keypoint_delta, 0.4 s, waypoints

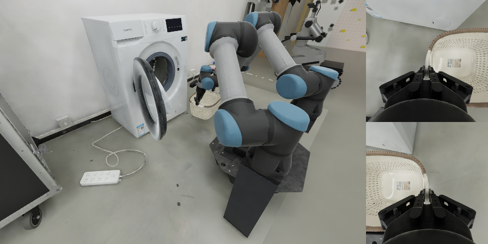R 280 664 1402, -14 99 10, 56 0 83, 10. L 117 666 1156, -15 98 10, 55 0 83, 10. Camera 948, 0 60 80, 100 0 0

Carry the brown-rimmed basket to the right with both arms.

R586570536506501511497501493 L568571548497500492507500511
